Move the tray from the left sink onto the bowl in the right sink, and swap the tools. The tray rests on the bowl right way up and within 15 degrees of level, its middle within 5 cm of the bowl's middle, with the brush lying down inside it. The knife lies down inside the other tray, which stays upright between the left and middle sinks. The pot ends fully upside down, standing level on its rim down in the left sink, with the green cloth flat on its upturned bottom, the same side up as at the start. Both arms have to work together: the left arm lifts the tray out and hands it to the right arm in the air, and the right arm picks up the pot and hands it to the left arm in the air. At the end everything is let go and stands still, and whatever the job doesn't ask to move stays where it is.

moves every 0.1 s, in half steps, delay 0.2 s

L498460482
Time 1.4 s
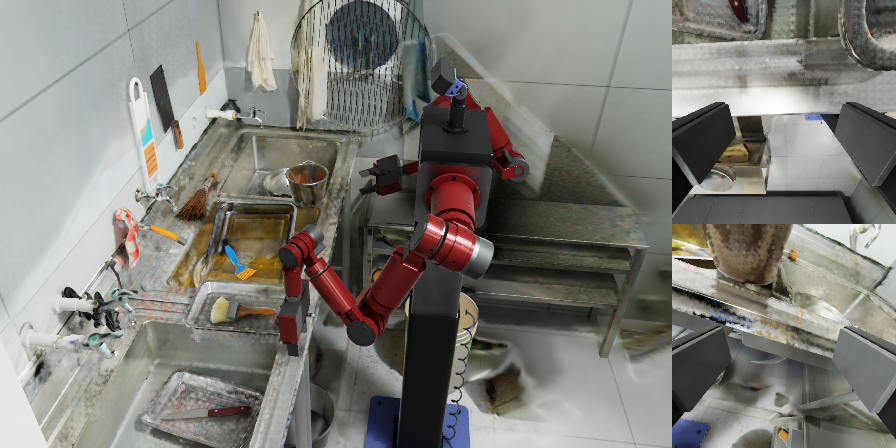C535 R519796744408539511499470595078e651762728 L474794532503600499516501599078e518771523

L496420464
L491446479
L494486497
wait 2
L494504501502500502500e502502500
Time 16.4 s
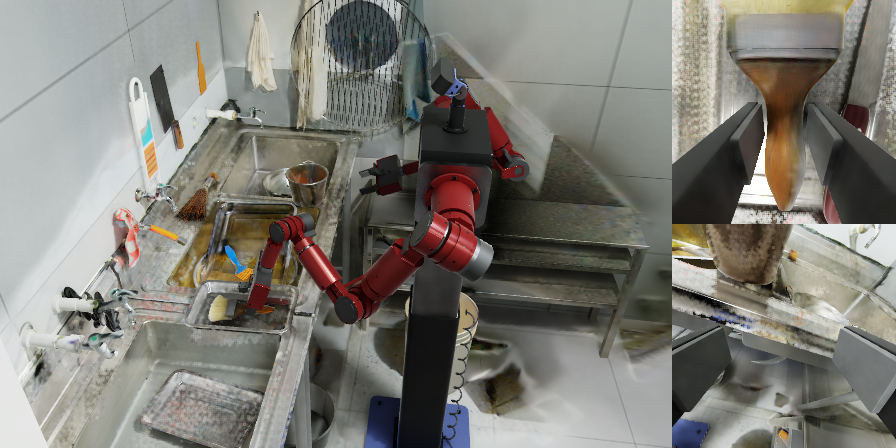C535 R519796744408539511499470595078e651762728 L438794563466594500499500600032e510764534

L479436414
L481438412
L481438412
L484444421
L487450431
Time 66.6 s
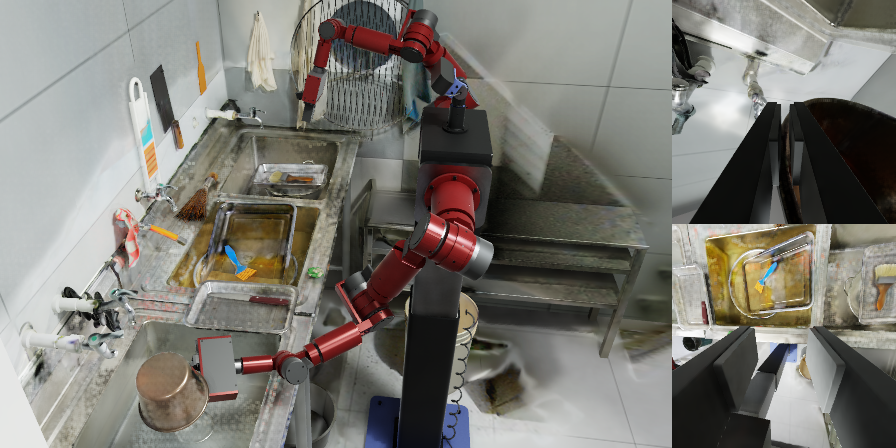C535 R473710699476596486512517598036e556652702 L399781489406487467526538411006e524773538

L459614541520498449495e442446485
L476602551516500450495e446444487
L493584555514502452495e452444488
L506566552511502458495e461450491
L512546545506504467495e471458492
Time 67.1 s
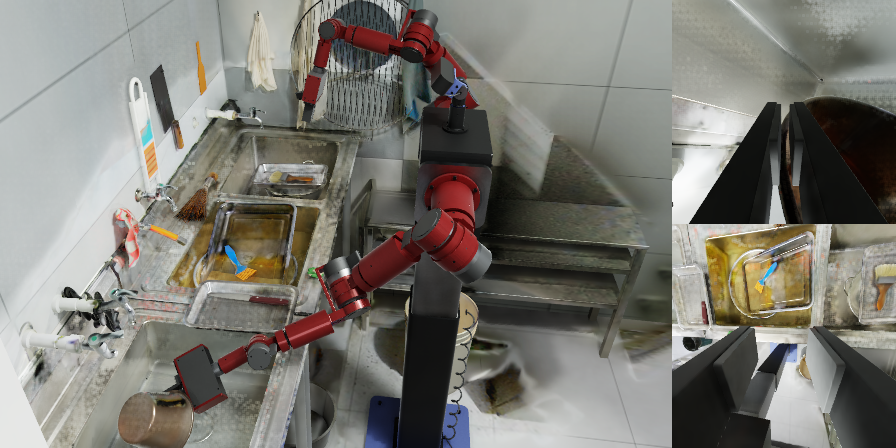C535 R473710699476596486512517598036e556652702 L389817500417545468550534420006e509759534

L512528535505504475495e479468495
L508512519502502486495e488482497
L503502508e496492499
L498500502
hold
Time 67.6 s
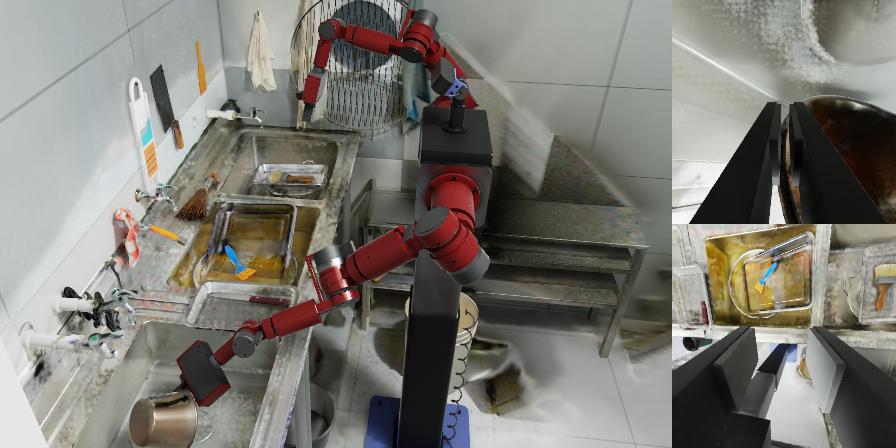C535 R473710699476596486512517598036e556652702 L392825508427562471554526420006e504751532

hold
hold
hold
hold
hold
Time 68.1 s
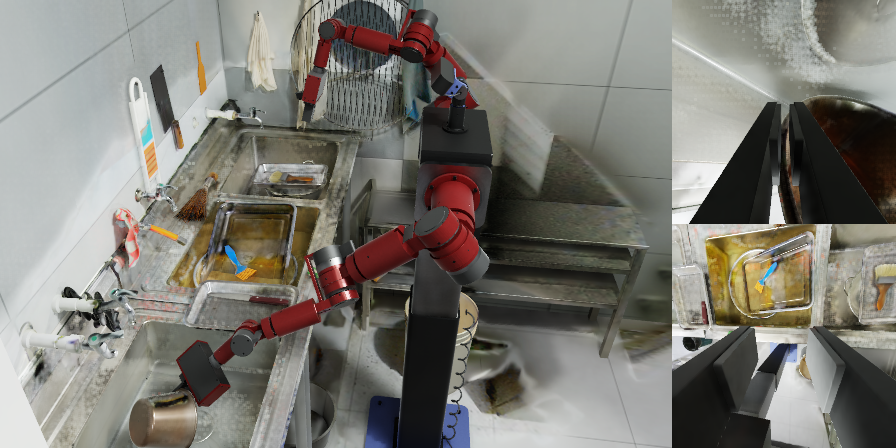C535 R473710699476596486512517598036e556652702 L392825508427562471554526420006e503751531

L502508500502502502495e504506500
L506526499502508504495e506510487
L516544496503512506495e509514473
L519546492503512508495e510516469
L519538492505508507495e510512469
L517526492503504506495e507508479
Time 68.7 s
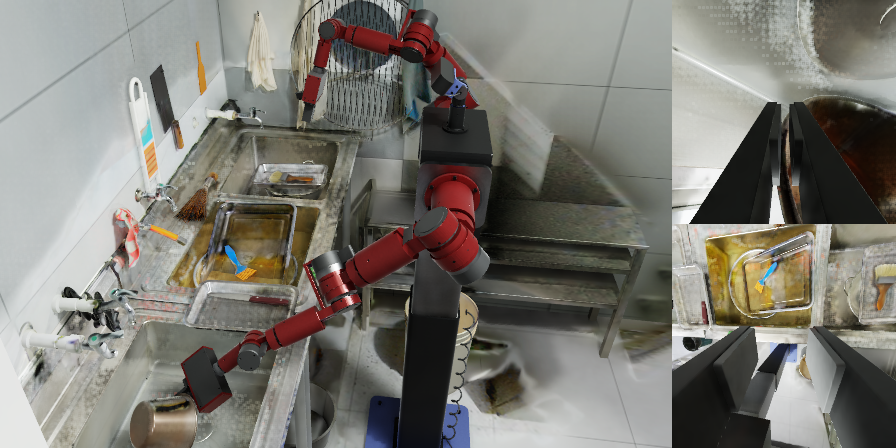C535 R473710699476596486512517598036e556652702 L392830508422559478546530416006e504753529

L511514495e503504494
L504506500
hold
hold
hold
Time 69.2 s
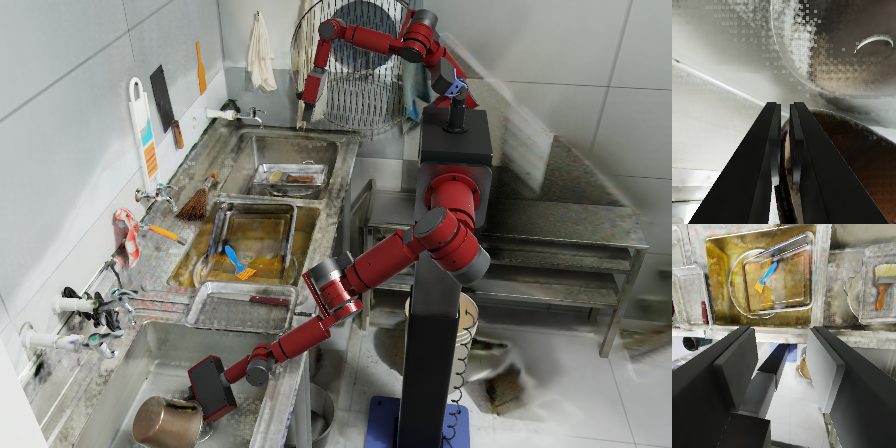C535 R473710699476596486512517598036e556652702 L395834507419556481542532415006e505754525

hold
hold
hold
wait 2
L502502500502500500540
L502502500502500500540
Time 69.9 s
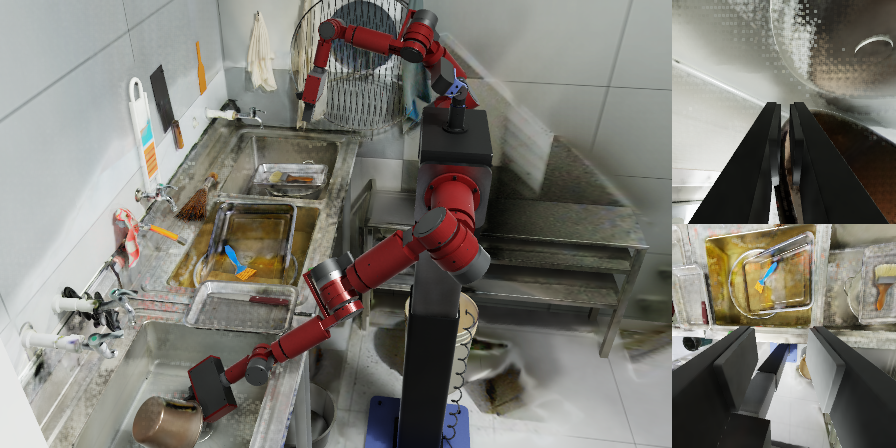C535 R473710699476596486512517598036e556652702 L395834507419556481542532415006e506754525

L500498498500500500536
L500500500500500500516
hold
hold
hold
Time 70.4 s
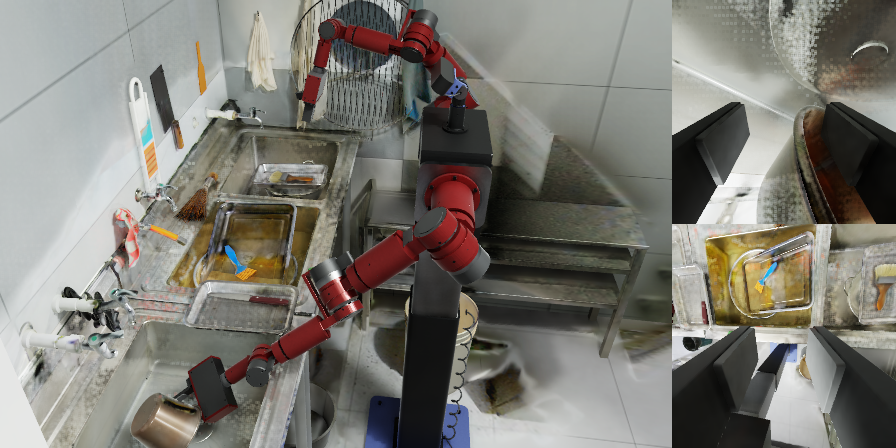C535 R473710699476596486512517598036e556652702 L395835507420557482543533416056e505754524

hold
hold
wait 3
L499500506504500498500e496494499
L500500518511498491500e486478488
L504498530520496481500e475456477
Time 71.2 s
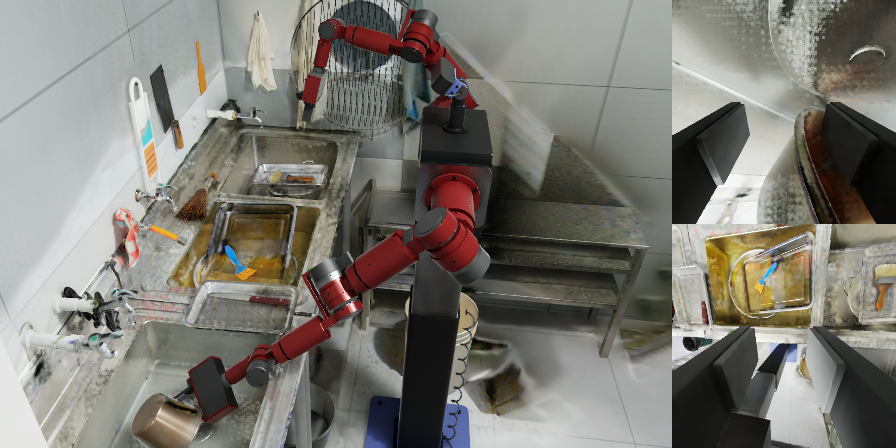C535 R473710699476596486512517598036e556652702 L395835508420558482543534416056e504752523

L513494539527494474500e469440463
L533494538530494468500e470428455
L557494533528494462500e474422451
L573490523525490461500e480420454
L579486517522490463500e487428459
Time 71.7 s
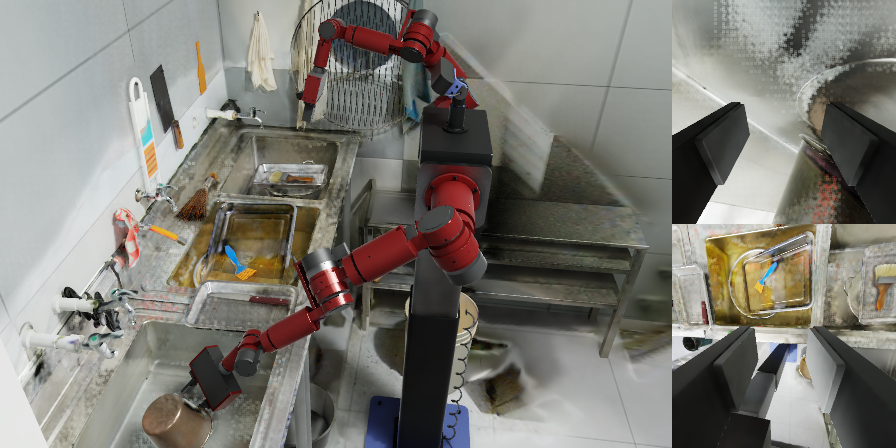C535 R473710699476596486512517598036e556652702 L402836517438578494556539427056e499740516

L570486510516492470500e494444468
L543490505510496483500e498466480
L514494500503498494500e499486492
hold
hold
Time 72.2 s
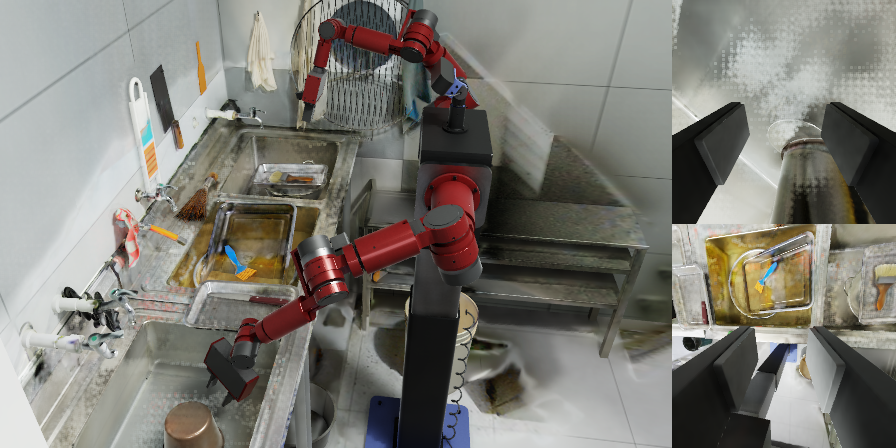C535 R473710699476596486512517598036e556652702 L419834521461592504570533437056e496725507

hold
hold
L504468501500504502516
L510438503498508502516
L511412505497518506500
L509396511499528510500
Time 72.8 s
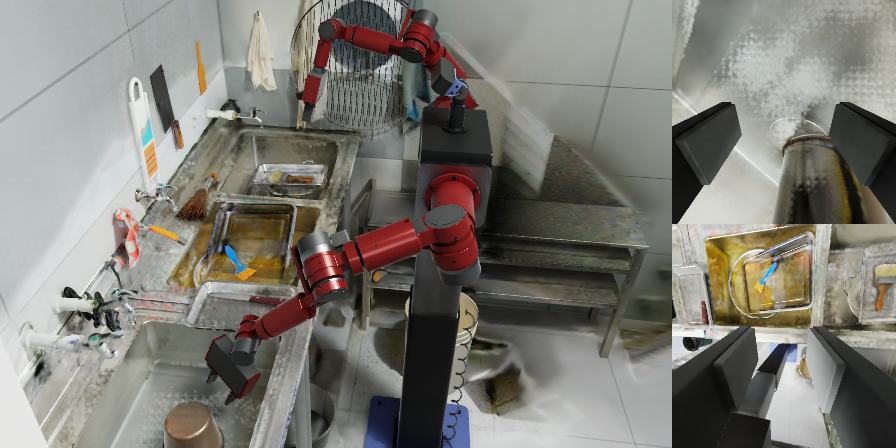C535 R473710699476596486512517598036e556652702 L421830522461592505569532435071e497722504

L499376508498534516500e565502387
L492368503496536521500e559494408
L508402503498530514500
L519422510497532510500
L520422514497532510500
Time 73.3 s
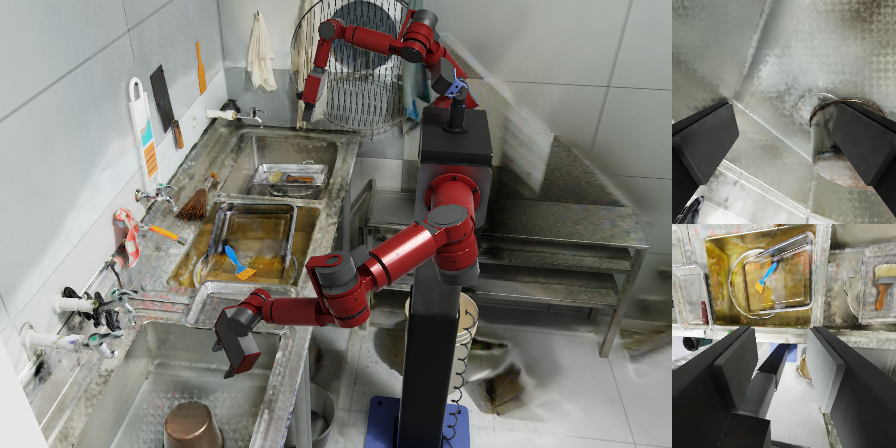C535 R473710699476596486512517598036e556652702 L425805526456589514545535417073e509718483

L522424515495532511500
L529422521495532511500
L533420524497532510500
L538416530497532508500
L542414533497528508500
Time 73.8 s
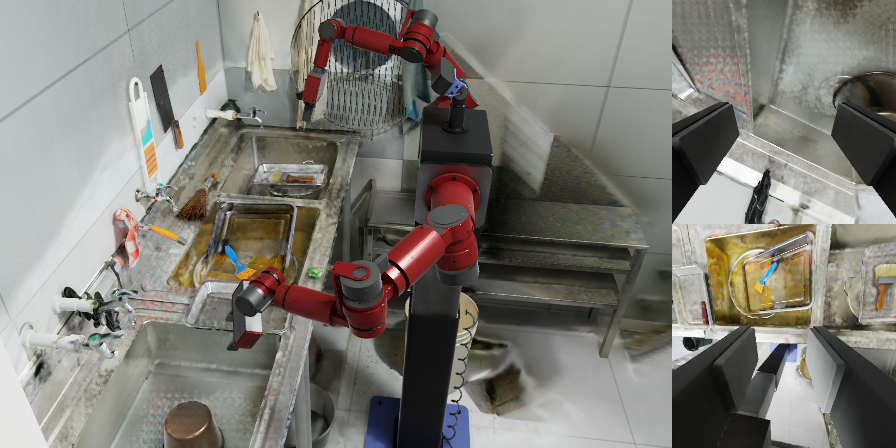C535 R473710699476596486512517598036e556652702 L432784531454585525512534407073e517715473

L536422530497522508500
L531432524497516506500
L516464514498508502500
L502492502
hold
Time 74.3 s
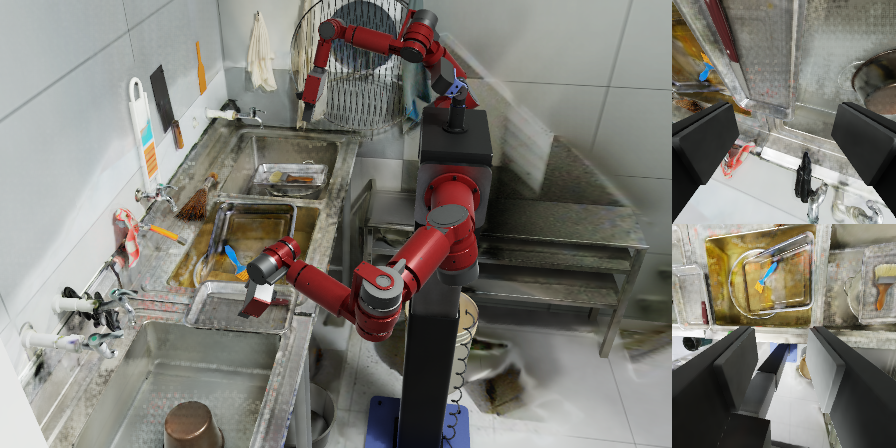C535 R473710699476596486512517598036e556652702 L442764539456584532489531406073e521713470

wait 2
L501504508500504502500e498504502
L505516528494514503500e487514512
L513532553488528501500e471528526
L520542580486540504500e459544541
L531552601485548506500e456560552
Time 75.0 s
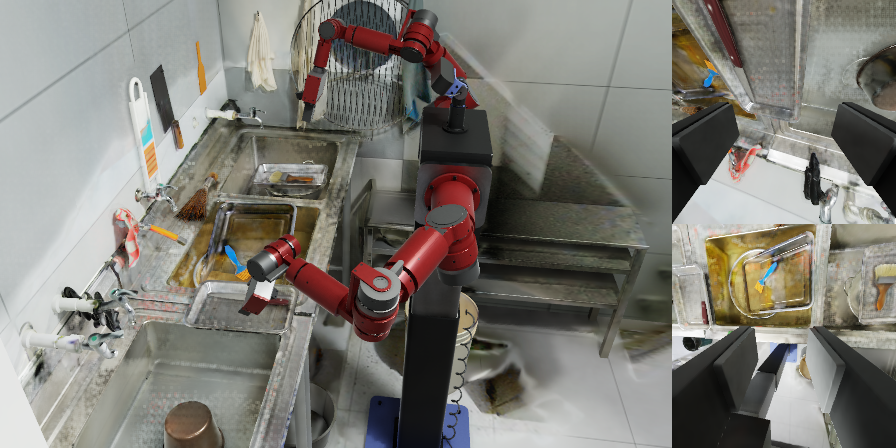C535 R473710699476596486512517598036e556652702 L443767545458584533478526406073e518718474

L541558618485556508500e456576566
L550558631487560510500e461590577
L559556638491560509500e471600588
L565550635495558511500e488608596
L571544632499554512500e506612600
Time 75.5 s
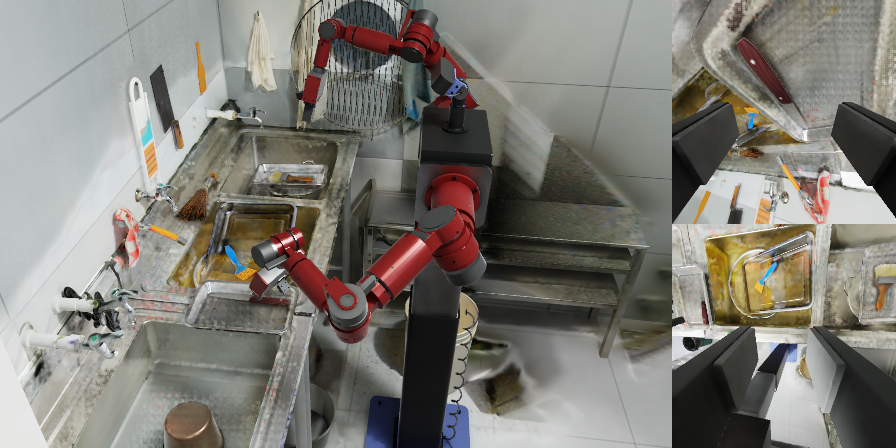C535 R473710699476596486512517598036e556652702 L452780572468586539435510425073e509734489

L571536622503548510500e523610604
L568528609507542507500e539604604
L564522593509532507500e550592599
L558518578509524505500e558578594
L550514560508520501500e561562585
